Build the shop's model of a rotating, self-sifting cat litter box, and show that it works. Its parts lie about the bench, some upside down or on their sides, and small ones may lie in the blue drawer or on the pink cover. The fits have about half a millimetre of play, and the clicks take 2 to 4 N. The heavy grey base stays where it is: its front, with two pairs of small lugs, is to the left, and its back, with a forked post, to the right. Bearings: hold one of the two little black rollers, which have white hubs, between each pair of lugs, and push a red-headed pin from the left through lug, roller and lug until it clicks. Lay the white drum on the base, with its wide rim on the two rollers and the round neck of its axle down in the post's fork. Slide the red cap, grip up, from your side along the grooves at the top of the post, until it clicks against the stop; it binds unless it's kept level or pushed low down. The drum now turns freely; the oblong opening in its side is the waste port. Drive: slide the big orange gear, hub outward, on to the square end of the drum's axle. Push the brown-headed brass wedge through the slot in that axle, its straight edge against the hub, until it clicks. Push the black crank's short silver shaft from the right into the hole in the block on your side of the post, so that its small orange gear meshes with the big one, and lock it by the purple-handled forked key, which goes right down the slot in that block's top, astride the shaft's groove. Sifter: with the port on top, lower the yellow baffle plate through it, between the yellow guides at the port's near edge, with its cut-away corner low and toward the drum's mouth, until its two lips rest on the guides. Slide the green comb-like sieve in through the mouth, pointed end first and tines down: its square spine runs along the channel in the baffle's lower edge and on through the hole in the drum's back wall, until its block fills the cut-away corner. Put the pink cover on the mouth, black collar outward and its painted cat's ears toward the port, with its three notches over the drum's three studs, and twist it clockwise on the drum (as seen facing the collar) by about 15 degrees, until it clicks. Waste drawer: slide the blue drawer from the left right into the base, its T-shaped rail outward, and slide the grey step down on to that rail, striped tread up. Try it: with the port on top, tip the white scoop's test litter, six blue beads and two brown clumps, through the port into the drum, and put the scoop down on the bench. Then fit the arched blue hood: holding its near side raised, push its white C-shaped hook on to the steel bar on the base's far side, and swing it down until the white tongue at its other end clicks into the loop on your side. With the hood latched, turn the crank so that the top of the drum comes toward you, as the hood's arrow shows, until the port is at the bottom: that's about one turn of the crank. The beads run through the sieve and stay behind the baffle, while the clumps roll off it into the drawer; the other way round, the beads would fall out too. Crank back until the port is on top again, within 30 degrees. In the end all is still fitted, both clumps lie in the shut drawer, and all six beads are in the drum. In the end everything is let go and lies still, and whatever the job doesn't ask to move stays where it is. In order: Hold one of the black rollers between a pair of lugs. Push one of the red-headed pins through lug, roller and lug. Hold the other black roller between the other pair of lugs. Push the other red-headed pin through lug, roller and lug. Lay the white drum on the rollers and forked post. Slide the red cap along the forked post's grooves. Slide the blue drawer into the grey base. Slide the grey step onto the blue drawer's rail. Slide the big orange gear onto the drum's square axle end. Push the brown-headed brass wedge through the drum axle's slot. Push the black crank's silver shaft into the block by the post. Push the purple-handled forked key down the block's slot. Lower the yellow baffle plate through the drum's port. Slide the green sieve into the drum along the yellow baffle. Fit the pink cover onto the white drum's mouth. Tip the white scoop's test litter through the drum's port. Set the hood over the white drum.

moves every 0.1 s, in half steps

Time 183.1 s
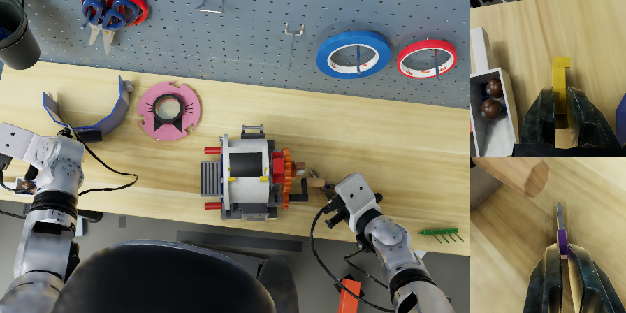C577 R546698283453564561579500561007e560632226 L407691297439577519531501595010e441635248

R500502498
R500502498
R507490493
R514480488
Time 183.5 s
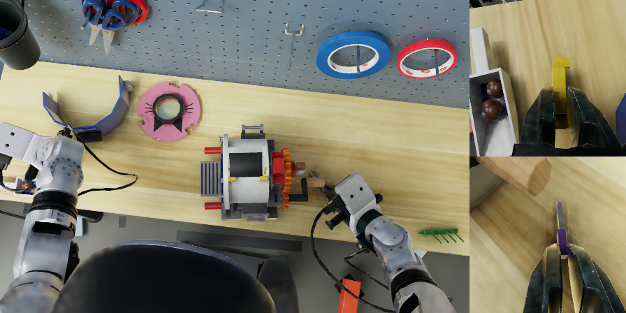C577 R546698281453565559579501562007e561631226 L407691297439577519532501595010e441635248

R522460476504492501494
R526440475511486502494
R500436462521458503494
R470440450527432504494
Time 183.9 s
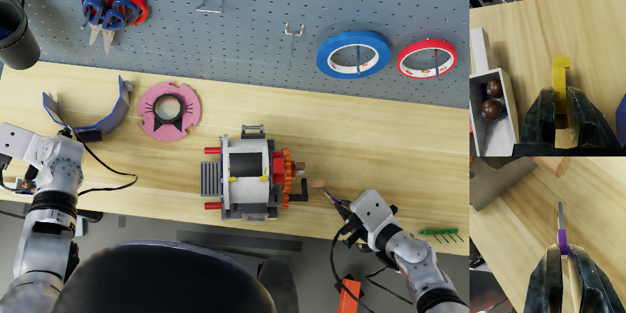C577 R548691273443563553568499573007e567625221 L407691297439577519532501595010e441635248

R460450452533418491494
R464456455535416476494
R465458469539420463494
R461456482542424459494
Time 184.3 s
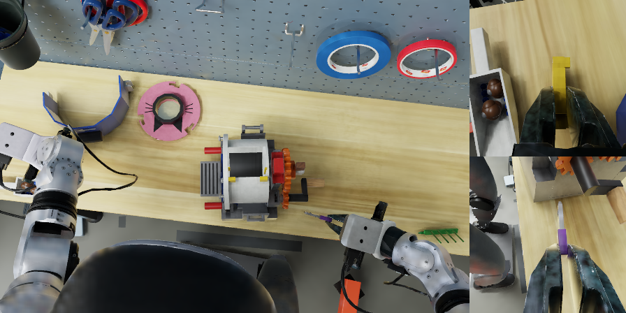C577 R542684266432565533523476594006e570620221 L407691297439577519532501595010e441635248

R458458489544428456494
R459460495543430454494
R459460499545432454494
R462458502547432454494
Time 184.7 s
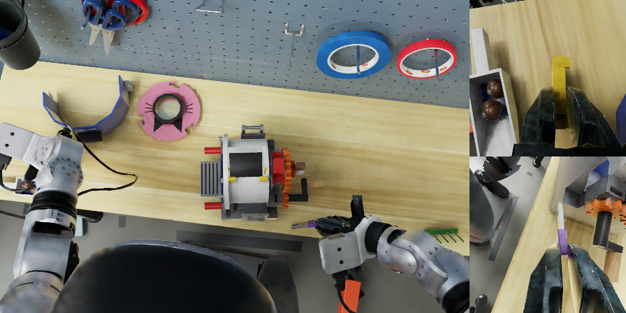C577 R536678264440577522473455585006e574612221 L407691297439577519532501595010e441635248

R462458502547432452494
R464456502547432452494
R464456502547432452494e504486499
R464458502547432452494e500496500
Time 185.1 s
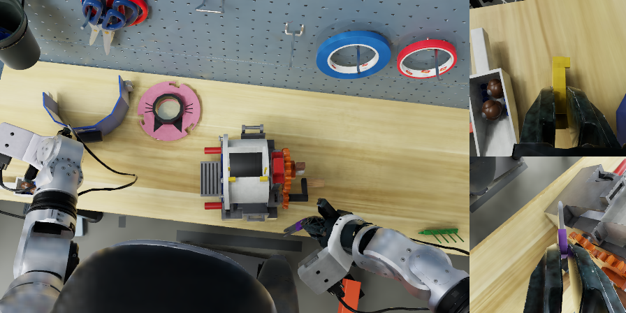C577 R529672263455587521430451552006e575608222 L407691297439577519532501595010e441635248

R465456508549434452494
R465456510551434449494
R467456522556446446494
R469458531560456444494
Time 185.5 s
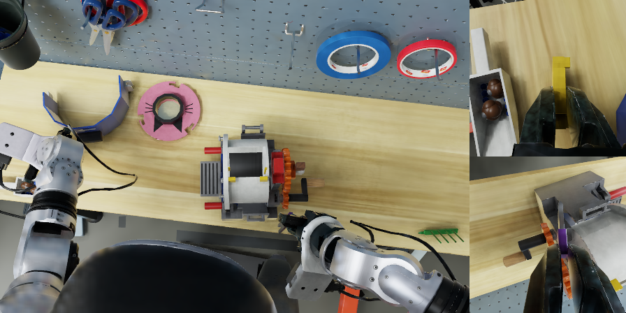C577 R523665265473590535406468509006e573611224 L407691297439577519532501595010e441635248

R475460547561476450494
R484464553560488456494
R495474541546496468494
R499480531533498476494
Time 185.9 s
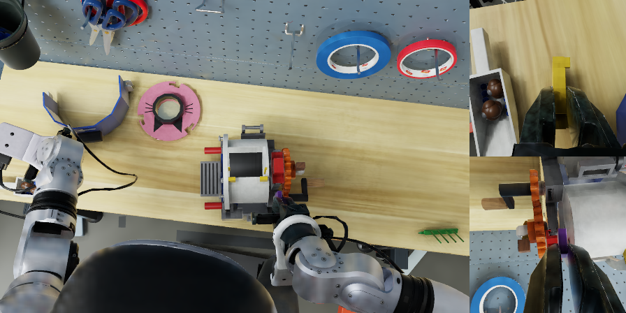C577 R519660273489580559401490496006e569621228 L407691297439577519532501595010e441635248

R501496516518498487494
R499508508509498494494
R505516503503498495494
R500516502
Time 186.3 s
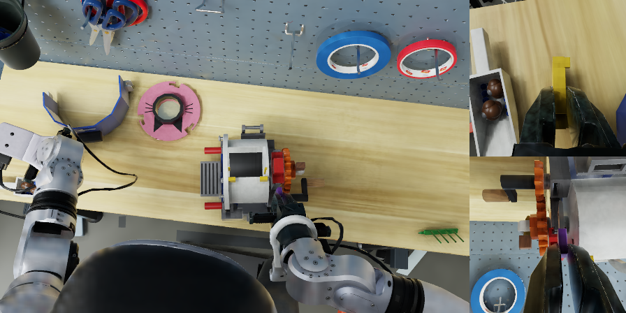C577 R519662274492577563400494495006e567623227 L407691297439577519532501595010e441635248

R498516502
R498518502
R500510502
hold
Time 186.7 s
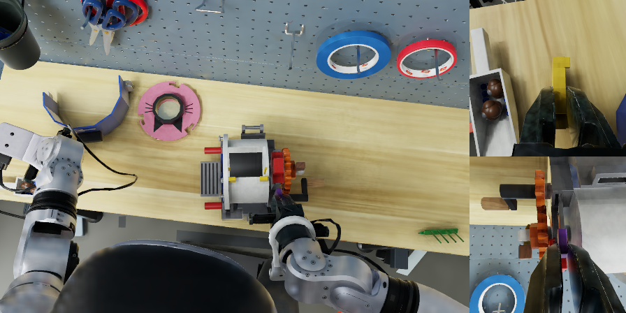C577 R519665274492577563400494495006e567624227 L407691297439577519532501595010e441635248

hold
hold
hold
R500504500504498497494
R500510500507498495494
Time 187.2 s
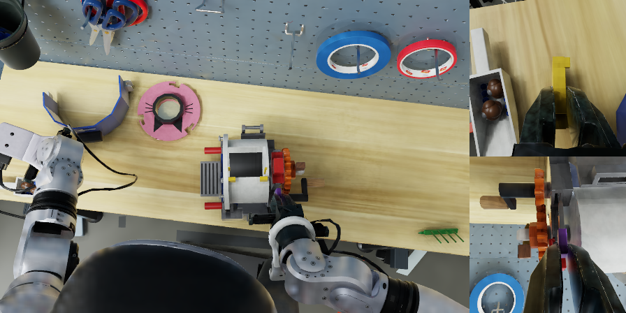C577 R519665274493576564400495494006e567625226 L407691297439577519532501595010e441635248

R500510500507500495494
R500508502
R500508502
R500508500
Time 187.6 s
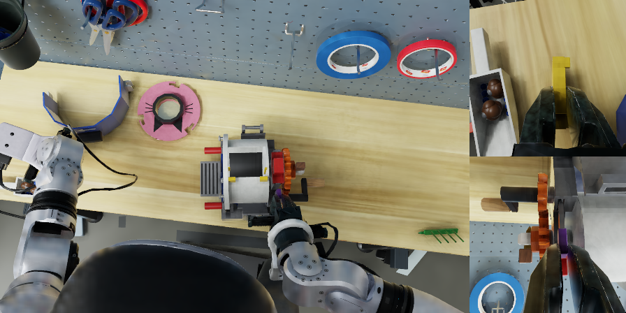C577 R520667274494575566400497494006e566626225 L407691297439577519532501595010e441635248

R498508500
R498510500e502496510
R498512500e502496510
R498516498
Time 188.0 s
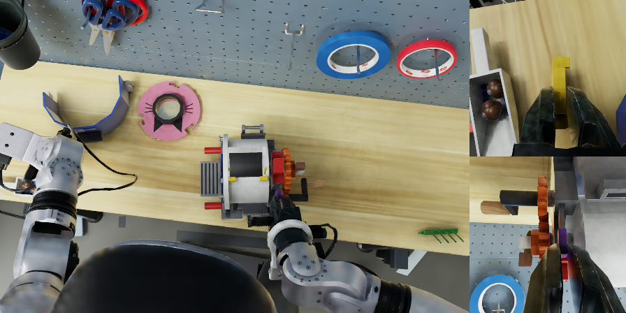C577 R520668275494574567400497495006e566625226 L407691297439577519532501595010e441635248

R500500500
R500500500
hold
hold
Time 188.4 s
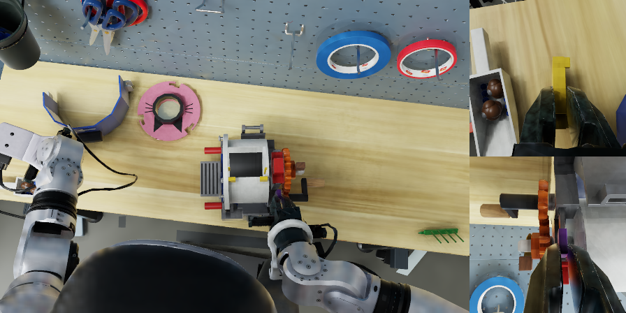C577 R520669275494575566400497494006e566625226 L407691297439577519532501595010e441635248

hold
R500498498500502500514
R499498496
R500502498
R498508498502500502491
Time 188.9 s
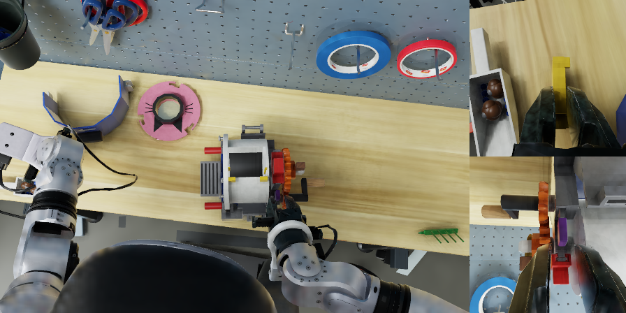C577 R520669274494575566400497495016e566625226 L407691297439577519532501595010e441635248

R498510500502500500491
R500512500500500500495e500498510
R498508500e500496512
R500508498
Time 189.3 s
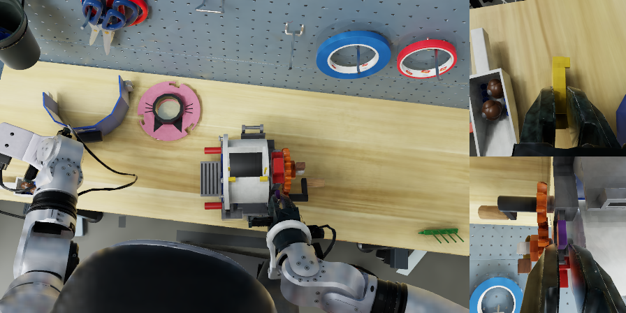C577 R519670275494574567400497494009e566625227 L407691297439577519532501595010e441635248

R501506496
hold
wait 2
R500502500500500500505 L500486500
R500502500500500500505 L500472500
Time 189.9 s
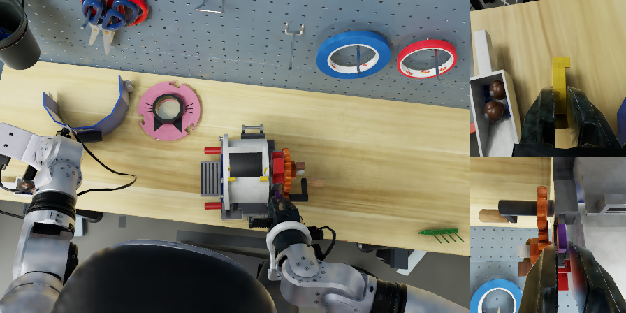C577 R520670274494574567400497495012e566625227 L406690297438576519531502595010e440635246

L525446502506522499491
L551428502514542498491
R501486494 L582416507522568496491
R502474486e511484506 L605412513527582494491
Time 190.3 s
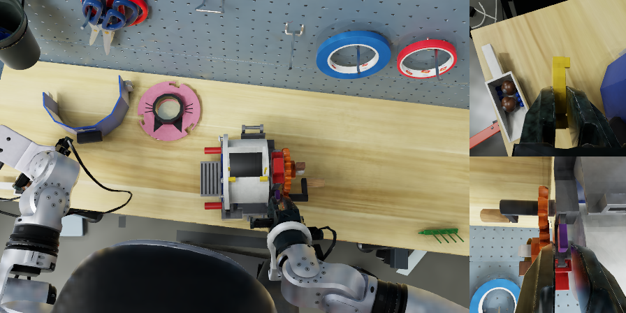C577 R520669274495574567400498495013e567624226 L413679295445574538555497584010e433634233

R530468483502514510511e524466486 L613412510527588494491
R558474482503530520511 L617412507527588494491
R599500496503552532505 L614414502527588494491
R620514517509566541500 L613416498527588494491
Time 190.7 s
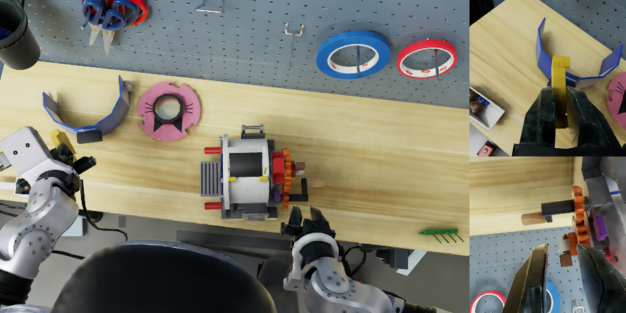C577 R532668270500575567402486516023e571617221 L432665295477567570589486542010e424627222

R644528523513578542500 L611416494527588494491
R653532518514582538500 L606412493527586494491
R655532495515588528500 L604416491524584496491
R656534473513592518500 L606422489522584498491
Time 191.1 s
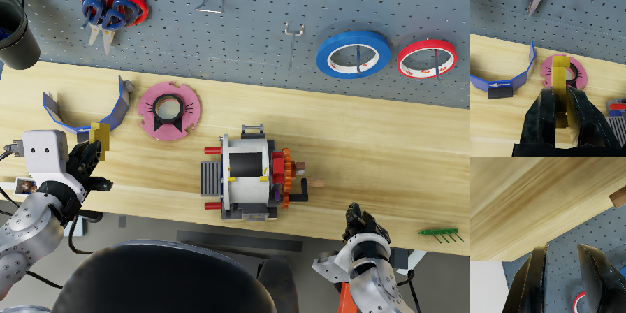C577 R558675270517573566428464559023e572615214 L451651294521557580597480488010e417617220

R650534451511596508500 L609440484513586506491
R648534439511596502500 L610456480506584513491
R634528440508586499500 L612476480499584520491
R618524442508576499500 L613496472490580526491
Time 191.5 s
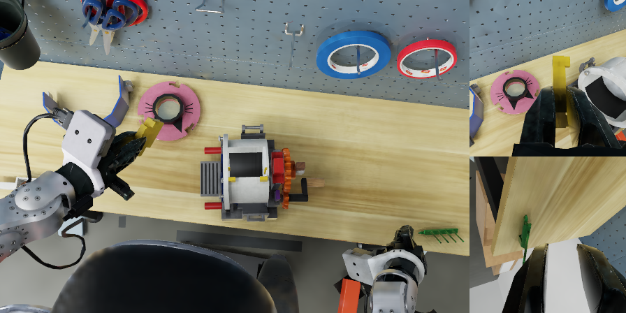C577 R580682259547571552470458586023e569619208 L473641293556555562578492438010e415610234

R588514457506554497500 L610512466483578531491
R564510467502538498500 L603524463479576536491
R538502484499518496500 L601534459476578540491
R519502491500508498500 L598538458476578542491
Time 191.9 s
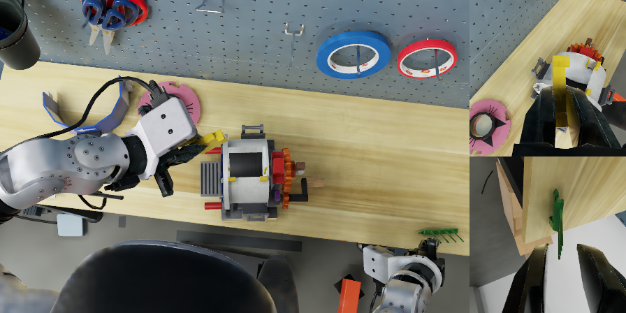C577 R589684254557571542489456589023e568621207 L495640288568568527538499407010e425610258

R510498496 L580534467480568542491
R508498497 L564530482486556539491
R505500495 L541520493490538528491
R506500497 L529512501495524517491
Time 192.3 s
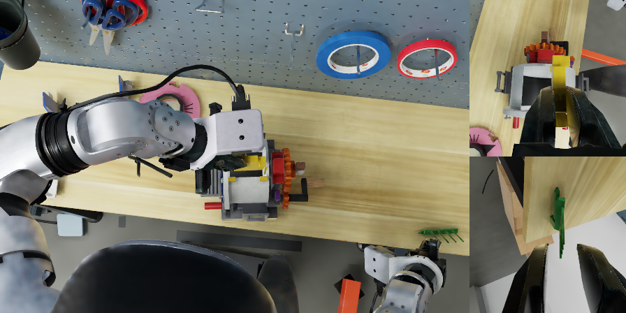C577 R590684254558570541489456589023e568621207 L507644283557582498504494400010e441607273

R506498497 L513512504497510509491
L509510505
L507510507
L509510507
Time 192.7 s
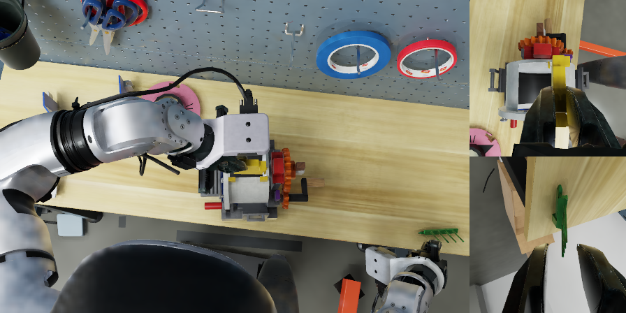C577 R590684254558570541490457590023e568621207 L507648282554584495501493400010e443607274

L509502507
L509496507
L509490507
L509490505
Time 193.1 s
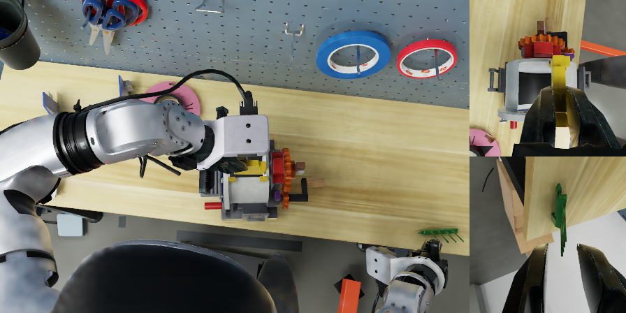C577 R591684254558570541489457589023e568621207 L507649282554584495501493400010e443608273

L509490505
L509490505
L507492507
L505494505
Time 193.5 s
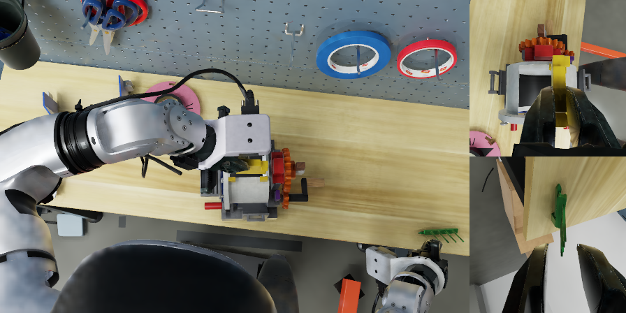C577 R591684254558570541489457589023e568621207 L508648283555583495501493400010e444608273

L503494504
L502496502
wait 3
L500504500
L500510498498500500491
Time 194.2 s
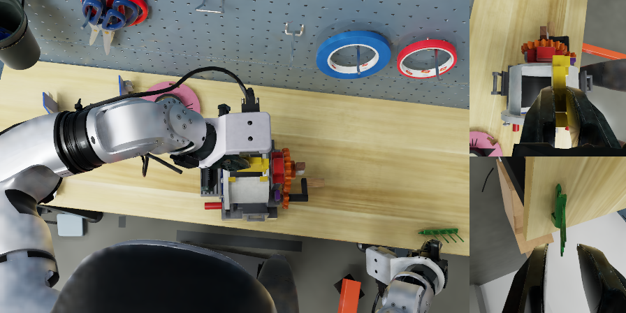C577 R591684254558570541489457589023e568621207 L509648283556583496501494400010e444608273

L500516498
L497522496494498501491
L497518494
L499510492
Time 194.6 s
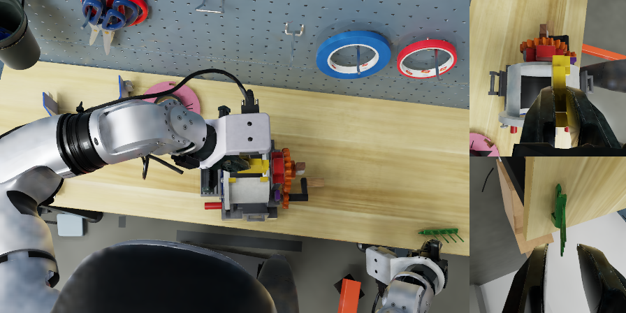C577 R591684254558570541489457589023e568621207 L509650283556583495502493400010e444609273

L501508494
L505506493
L505506493
L505506495
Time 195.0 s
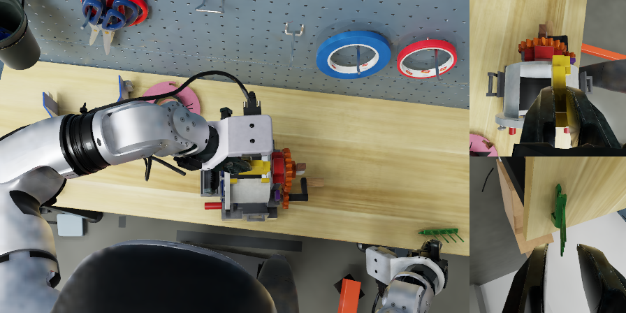C577 R591684254558570541489457589023e568621207 L509650283555583495502493400010e444609273

L504508497
L502510498498500498491
L499510496499500496491
L499512496499500494491
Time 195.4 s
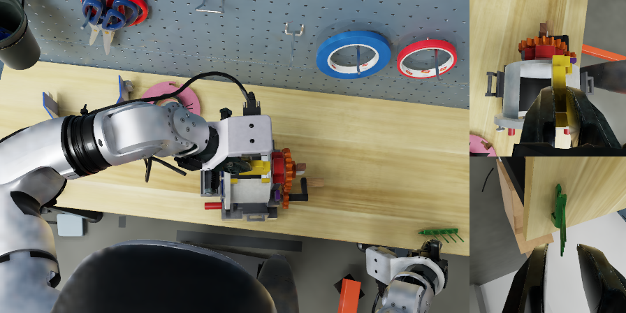C577 R591684254558570541489457589023e568621207 L509651283556583495502492400010e444610273

L499510496499500494491
L499512496
L500500500500500500491
hold
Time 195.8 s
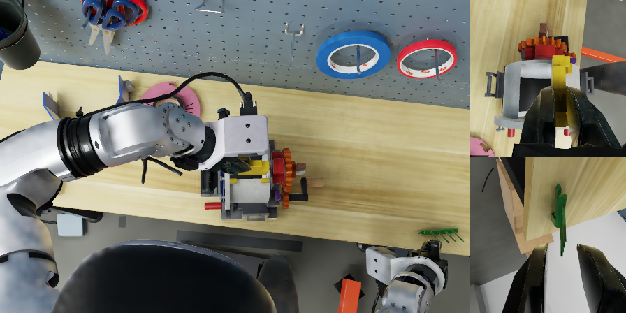C577 R591684254558570541489457589023e568621207 L509651283558582495502492400010e443610272

hold
L499502496
hold
L500498498
L500494498
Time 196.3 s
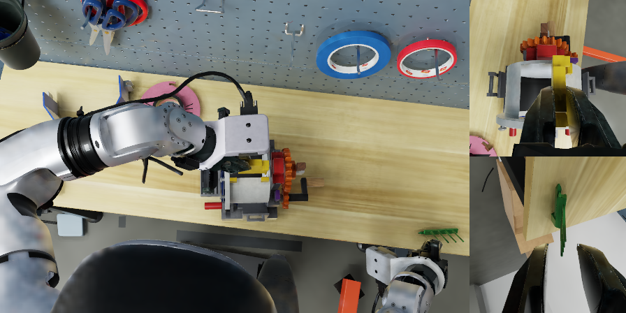C577 R591684254558570541489457589023e568621207 L509651283557582496503493400010e443610272

L500492498
L499490496
L499488496
L497486496
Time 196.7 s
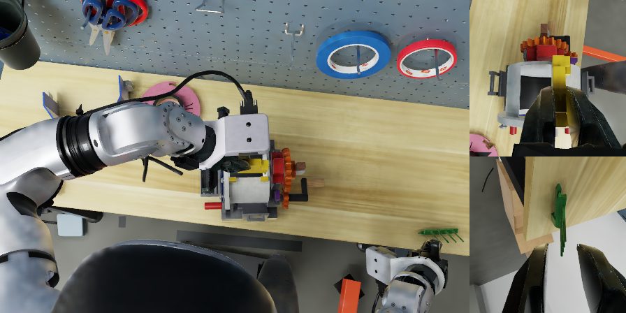C577 R591684254558570541489457589023e568621207 L509650283557582496503493400010e443610273

L498490498
L498494498
hold
hold
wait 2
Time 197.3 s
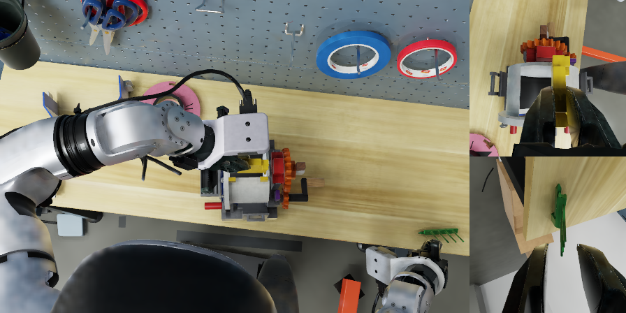C577 R591684254558570541489457589023e568621207 L508649283557582496503493400010e443609273

hold
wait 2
L500504498500500502491
L499510496502502502491
L501512494
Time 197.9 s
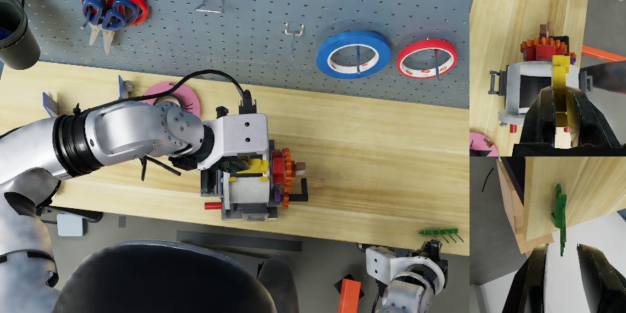C577 R591684254558570541489457589023e568621207 L508649283557582496502493400010e443609273

L500512490504502501491
L503510491
L505506493
L506506497
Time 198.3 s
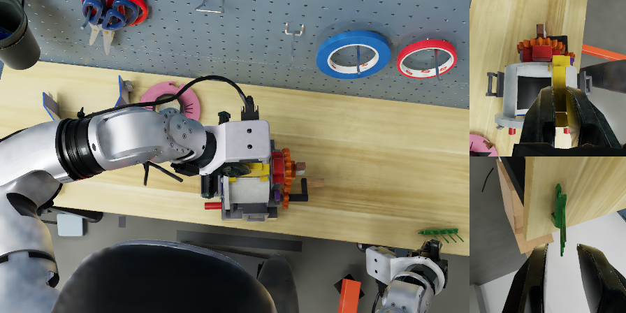C577 R591684254558570541489457589023e568621207 L509650282557582497502495400010e443610272

L506504499
L504508501
L502510502
L500512500500500498491
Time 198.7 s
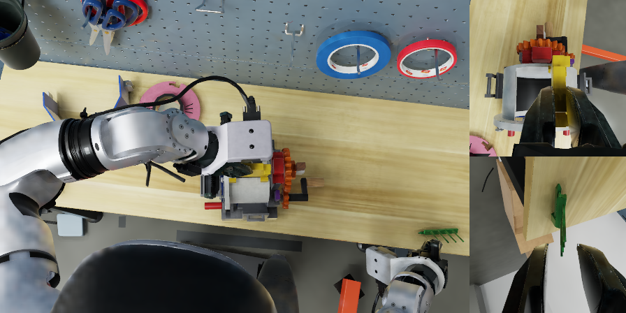C577 R591684254558570541489457589023e568621207 L509651282557582496502494400010e444611272

L500512498
L498512500499500496491
L498512500
L498512500501500494491
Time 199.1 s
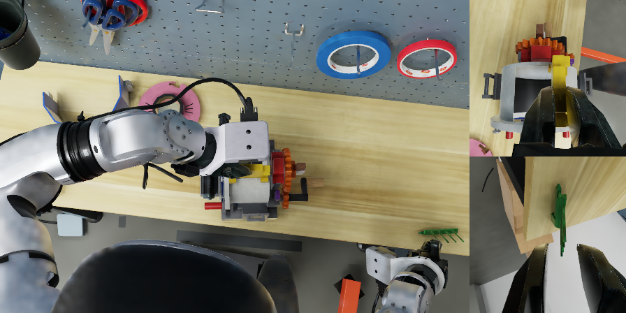C577 R591684254558570541489457589023e568621207 L509652281559581496502493400010e442611272

L498512498503500491491
L498512498502500489491
L498510498503500491491
L498514498
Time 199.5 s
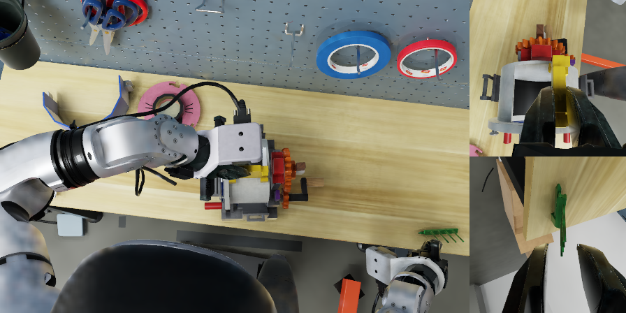C577 R591684254558570541489457589023e568621207 L509653281563578497503494400010e440613270

L500518498
L500516498
L500518500
L500520498
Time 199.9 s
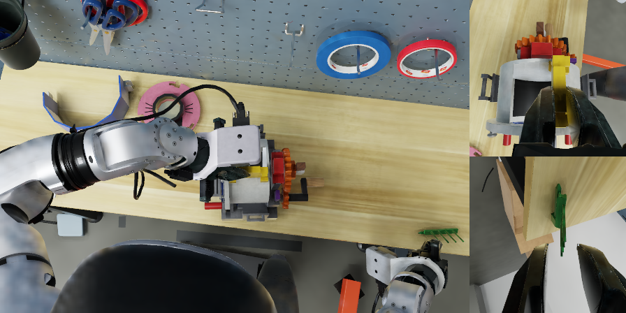C577 R591684254558570541489457589023e568621207 L509655281564577497503494400010e439614269

L500520498
L500520498500500498491
L500522498
L500518498
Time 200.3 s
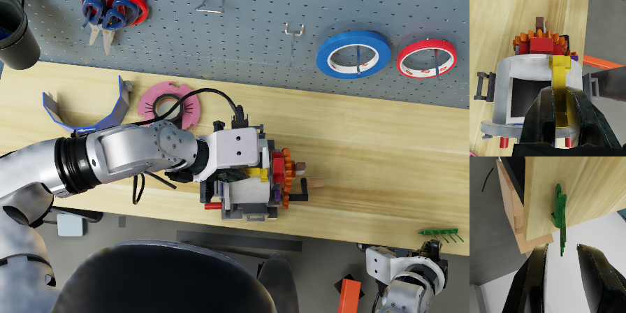C577 R591684254558570541489457589023e568621207 L509657281564576497503494400010e439615268

L500512498
L500508498
L500508498
L500508498
